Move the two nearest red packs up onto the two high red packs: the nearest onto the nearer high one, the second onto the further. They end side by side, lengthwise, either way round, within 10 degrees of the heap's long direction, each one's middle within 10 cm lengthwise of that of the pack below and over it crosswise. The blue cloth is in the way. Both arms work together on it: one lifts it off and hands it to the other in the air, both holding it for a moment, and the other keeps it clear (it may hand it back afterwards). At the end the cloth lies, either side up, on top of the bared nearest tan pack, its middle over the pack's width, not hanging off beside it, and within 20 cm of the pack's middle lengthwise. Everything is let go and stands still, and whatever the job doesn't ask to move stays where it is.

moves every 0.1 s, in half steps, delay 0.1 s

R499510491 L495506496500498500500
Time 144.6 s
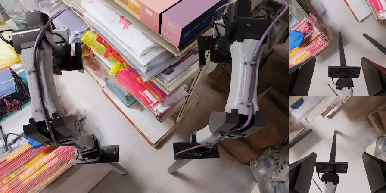C562 R568637362496588547600501507087 L428640358498590544600499507087

R496518481498498499500 L490510492503494499500
R494538461496496500500 L481520482504490500500
R491542445498496499500 L472522472509484499500
R492534443501494498500 L471512469513484501500
R486534447503490497500 L467512470517480500500
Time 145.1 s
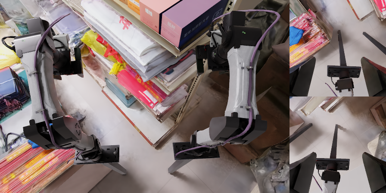C562 R567646356495591541600502507087 L425646355497591542599498512087

R481540450503486497500 L464520471518480498500
R474552445499484497500 L458532464516476498500
R481532460501486496500 L472518478516484498500
R473530466505482498500 L473516481518484498500
R464534467505476498500 L467520481520484499500
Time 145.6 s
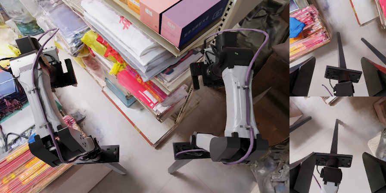C562 R563655346493592538599503513087 L417653347490589545596497527087

R454546454503470497500 L458532469518478498500
R468528466505478498500 L470518478515486499500
R461526472507478498500 L470518482519488501500
R451528477509474499500 L465524480519486501500
R437538469506470500500 L459534467519482501500
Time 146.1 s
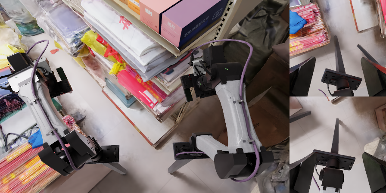C562 R554663338486592536595503530087 L410660340485587548591493541087

R435534473509474504500 L454536465519480501500
R433528480513478505500 L452534469520480504500
R432524487514480508500 L453532473520482504500
R428522493518482509500 L453532473520482504500
R425520499519484512500 L451534472522482504500
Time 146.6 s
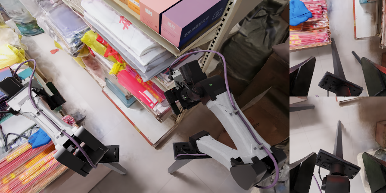C562 R539671332475591534584504553087 L400671330477585548580488558087

R424516503520484514500 L451532472519482505500
R422510508521486517500 L451532472519482507500
R416508512523484518500 L446532473521482508500
R418506513523484518500 L448532473519482507500
R414506516522486519500 L446534473519482507500
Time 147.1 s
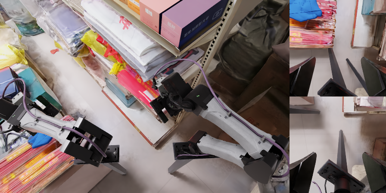C562 R523676329462586535573504569087 L391681321469581549567482572087

R412508517522486519500 L446536475518484505500
R405510517522486521500 L444542472518482505500
R401508517522486521500 L443542469518482505500
R398504520523486524500 L445540470517482507500
R397502522524486527500 L443536471517480507500
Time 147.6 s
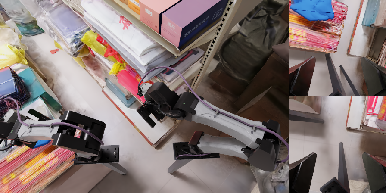C562 R506681328449579535561504579087 L381692312461579548554477581087

R424496520519492522500 L456522485514488508500
R423492522518494524500 L455522483515486506500
R415490520520492525500 L453526477516482504500
R401500517520490525500 L448538467516476502500
R425496516517494522500 L463528479514484501500
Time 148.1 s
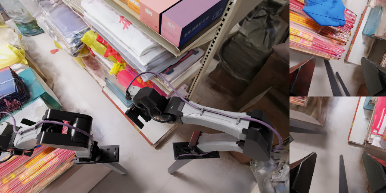C562 R491684329438570536553504585087 L373699306454576546543473586087

R422490519518494524500 L460526480514484503500
R414486522519494529500 L453526477515482506500
R400494521519492529500 L448538467516476502500
R425492516517494524500 L462528477514482503500
R421486516518494526500 L461526478514482503500
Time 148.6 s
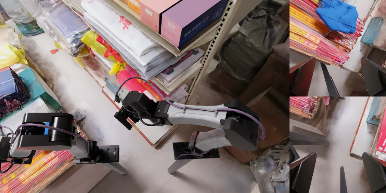C562 R477688330430562535548504588087 L365708299450575543530468590087

R414480518521494530500 L456526476515480506500
R398490518521494530500 L451536466516476502500
R421484516518496526500 L461524474514482503500
R415470519519496529500 L460512480510486506500
R405460523520496536500 L457504483510488508500
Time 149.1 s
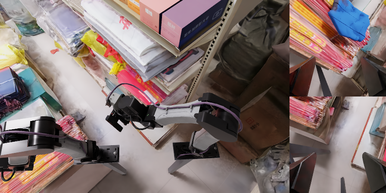C562 R464693331423554534543504590087 L360717293446574540516463592087

R388466523522494537500 L453512477510484506500
R408460520520496531500 L460506480510488506500
R404450521520496536500 L461496485508490507500
R398444520522494538500 L462488487507494509500
R387456520522494538500 L464490488507494509500
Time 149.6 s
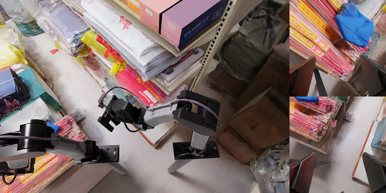C562 R451696333416543534539504592087 L357721290443573538510461591087

R411460515518494531500 L469492490506496507500
R420456512518494531500 L476490495506498507500
R425450511516494530500 L477486498506498507500
R425456511516494530500 L479486498504500506500
R433462506513494527500 L482486497504500506500
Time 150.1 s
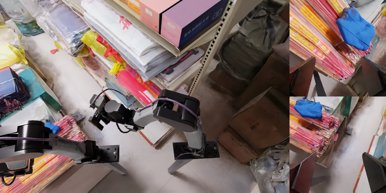C562 R438696335411531534537502593087 L355721289442572537508460591087

R443464504512494524500 L482488497504500506500
R450462502511494521500 L484490498505500504500
R459460501510496519500 L489494500
R461464500511496517500 L497498501
R460468499511494517500
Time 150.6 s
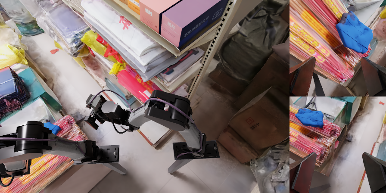C562 R432696336409524534536502593087 L353720289440570538509459591087

R460472499509494514500
R460472499509494514500
R464470499509494514500
R469468497509494514500
R474470494508496514500
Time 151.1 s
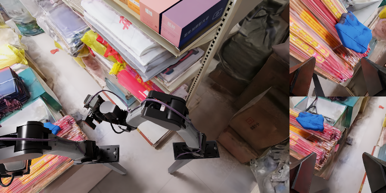C562 R428696337408522534535501594087 L353720289440570538509458590087

R476470495506496511500
R476472495506496511500
R477474498506496511500
R482476497505496508500
R491486496504496506500
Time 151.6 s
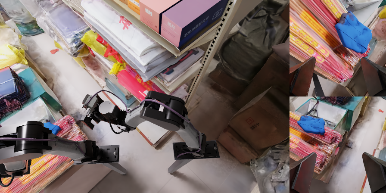C562 R426694337408518534534501594087 L353720289440570538509458590087

R495492496
R497496497
hold
hold
hold
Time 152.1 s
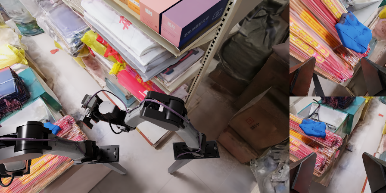C562 R425692336407515533533500594087 L353720289440570538509458590087

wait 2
L500504504501498498500
L501508509504496495500
L501518520509490488500
L503528531513486484500
L500536543518480477500
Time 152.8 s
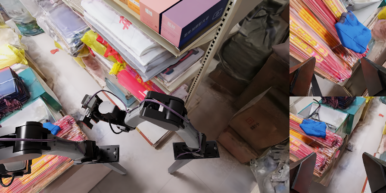C562 R425692336407515532533500595087 L353721290441571539505455589087

L498540555520476471500
L496544559522472470500
L490542558522468470500
L483538556522466470500
L479538554522464470500
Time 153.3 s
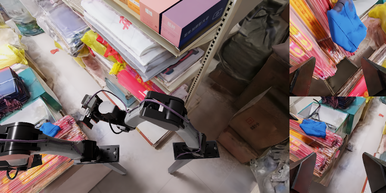C562 R425692336407515532533500595087 L357731300451576543482444581087

L478540556522464470500
L485546556522464470500
L486556553521468474500
L484560547518472477500
L481542531511480487500
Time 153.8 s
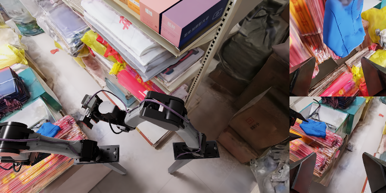C562 R425692336407515532533500595087 L357742310460579546455439566087

L479536522507486494500
L478532517503492499500
L480532514
L489532513
L491528512
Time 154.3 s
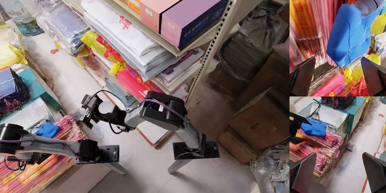C562 R425692336407515532533500595087 L356750313461579547447439559087

L489526511
L489524511
L490518509
L490518509
L493520508
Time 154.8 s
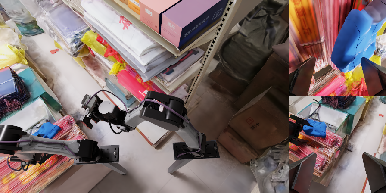C562 R425692336407515532533500595087 L355754314461579547446439558087

L495524509
L499522508
L502518507
L504516506
L505516504495500496500
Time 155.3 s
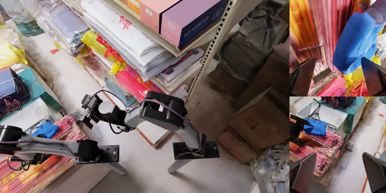C562 R425692336407515532533500595087 L354755314459578548448437558087

L507516505495500496500
L507516505495500496500
L507516503495500496500
L508514501496500494500
L511512498496500494500
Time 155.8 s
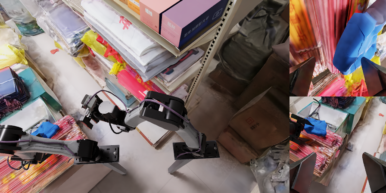C562 R425693336407515532533500595087 L353756315458577548449436558087

L512512496496498494500
L512512496496498494500
L512510496496498494500
L512510496496500494500
L510508495
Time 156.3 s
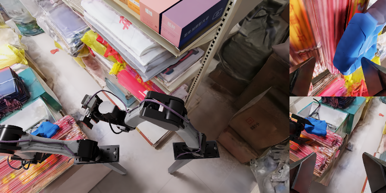C562 R425693336407515532533500595087 L353756316458577548448436558087

L510508495
L510508495
L510508495
L510508495
L510508495
L510508497
L510508497
L510508497
L510506497
L510506497
L508506497
L511506494502500501493
L514506491507500505493
L518504488512500509487
L523504485515500512490
L526502482518500514484
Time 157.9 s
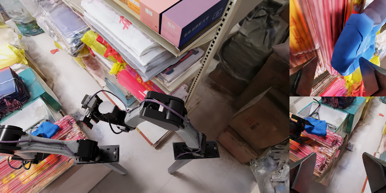C562 R425693336407515532533500595087 L352756316456574550452433556077

L528500477518500514488
L528496479515500510481
L525496480512500509487
L518492486508500507480
L513490490508500507487
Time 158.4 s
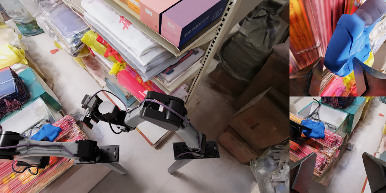C562 R425693336407515532533500595087 L355755314451566557456425549053

L507486494501502503476
L503486497494502498481
L501486496495500496460
L501488492494500498460
L499490491496500500464
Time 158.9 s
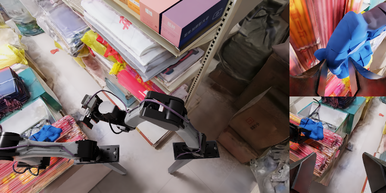C562 R425693336407515532533500595087 L356754314451566558455425548035

L499492491495500502468
L499492491495500502468
L499492491495500502468
L499492491
L499492491
L499492491
L499492491
L499492491
L499492491
L499492491
L499492491
L499492491
L499492491
L499492491
L499492491
L499492491
L499484491493502502490
L499476491491506501490
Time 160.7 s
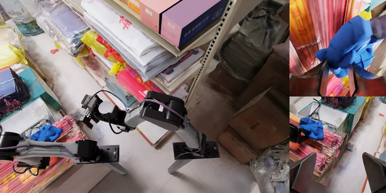C562 R425693336407515532533500595087 L356754314452566558454425548033

L503454493486514499490
L504432495479522498490
L504402500475532499490
L500376506476540501490
L497360518480544503490
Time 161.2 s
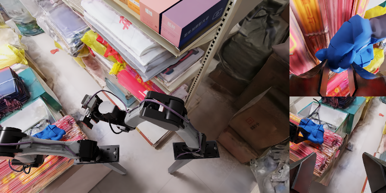C562 R425693336407515532533500595087 L362750311465579550452439563033

L492354527483546506490
L503360536483546504490
L516368543485546501490
L528374550484546498490
L530376555486544499490
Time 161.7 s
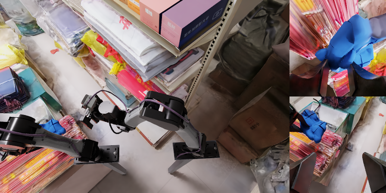C562 R425693336407515532533500595087 L366732315484591539470458586033

L534380562485542501490
L538384568487540501490
L540388574487538501490
L542390574487536501490
L543390577487534501490
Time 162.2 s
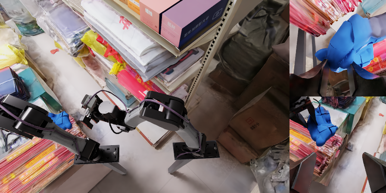C562 R425693336407515532533500595087 L377719326504598521497479598033

L545390578489532500490
L548390576490530498490
L552392576489528496490
L550404569490524494490
L550420560490518492490
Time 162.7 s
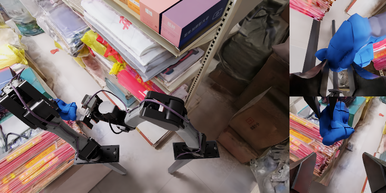C562 R425693336407515532533500595087 L387705339509600501526496596033

L542444542494508489490
L531456529497500490490
L517464522507494494490
L507468522511490498490
L502472527515490499490
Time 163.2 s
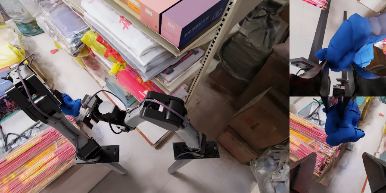C562 R425693336407515532533500595087 L394699343513598488538506592033

L499472530517490500490
L498474532519490501490
L498474533519490501490
L501478530519490501490
L501480526517492500490
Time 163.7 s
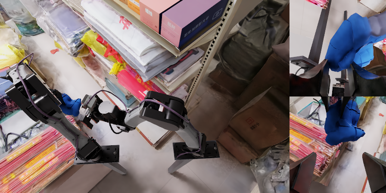C562 R425693336407515532533500595087 L393698343513598488536507593033

L503482520515496499490
L501484515513498501490
L496486511509498504490
L495490509507500503490
L493496506
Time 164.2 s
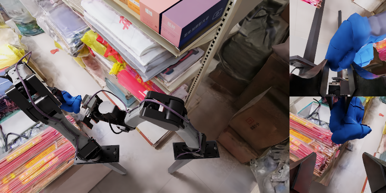C562 R425693336407515532533500595087 L395696346515599493534501594033

L495502502
L496504500
L497502501
hold
hold
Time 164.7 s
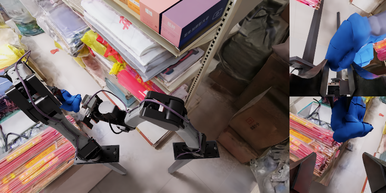C562 R425693336407515532533500595087 L394695347514599495533500594033

hold
R499500502495502502500
R499502504490502505500
R497504507477502508500
R497506514466502515500
R493508517458502520500
R494506521453504522500
R491496522450504528500
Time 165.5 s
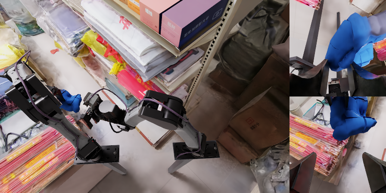C562 R425696337407517532535516593087 L394695347514599495534500594033

R488486519449502532500
R486482518448502534500
R489484517448502534500
R489486517448502534500
R489486517448502534500
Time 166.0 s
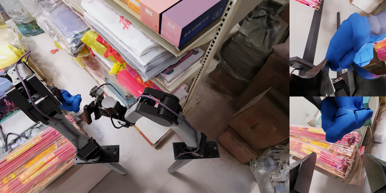C562 R424698340406515532535547581087 L394695347514599495534500594032

R491484518449502532500
R490482520449502532500
R490482520448502534500
R492484521448502534500
R495486519449502532500
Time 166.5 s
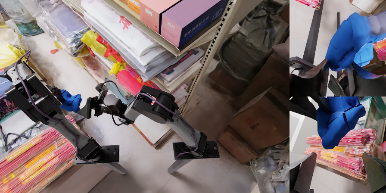C562 R422700343406512532529574560087 L394695347514599495534500594032

R495486519449502532500
R495482519449502532500
R495484519448502534500
R496486520449502532500
R496486522449504532500
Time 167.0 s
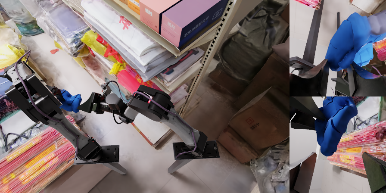C562 R421701346406509532520592533087 L394695347514599495534500594032

R498482516465502525500
R500482517466502526500
R501482520464502527500
R501486520467502524500
R504490519473502520500
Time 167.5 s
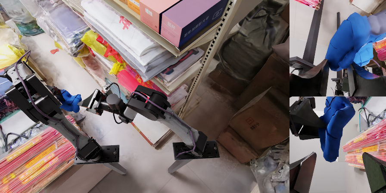C562 R419702348406506534509599508087 L394695347514599495534500594032

R503486514483500515500
R502484511490500513500
R505484510496500511500
R505486508499500508500
R505490508502500507500
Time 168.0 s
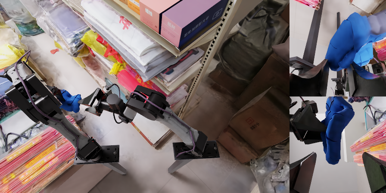C562 R419701349406505534505600499087 L394695347514599495534500594032

R507492509502500507500
R505494508500500506500
R505496504
R500496500
R499496497
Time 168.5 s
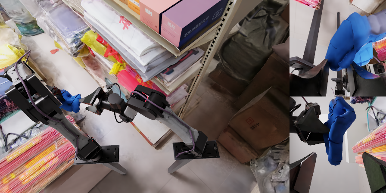C562 R420700351406502535502600498087 L394695347514599495534500594032

hold
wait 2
R493500502
R483500504
R465500512
R453506516
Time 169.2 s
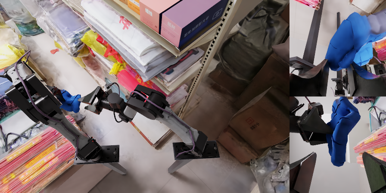C562 R418698351406499534499600500087 L394695347514599495534500594032

R458518514497500492500
R466528510494500487500
R469534507494500487500
R470534505494500487500
R473532504494500487500
